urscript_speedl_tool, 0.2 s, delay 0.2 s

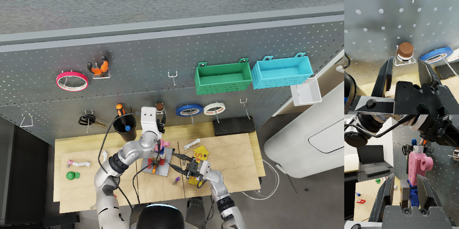R 11 972 195, -91 -21 36, 36 4 93, 34. L -46 923 359, 18 47 87, 98 3 -22, 40. Camera 1257, 1 93 36, 100 -1 0

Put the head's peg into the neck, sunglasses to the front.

speedl(in_tool([-0.033, -0.029, 0.080, -0.02, 0.26, -0.06]), a=5) # right
rq_move(152) # right
speedl(in_tool([0.002, 0.003, 0.002, 0.00, -0.01, 0.01]), a=5) # left
rq_move(129) # left
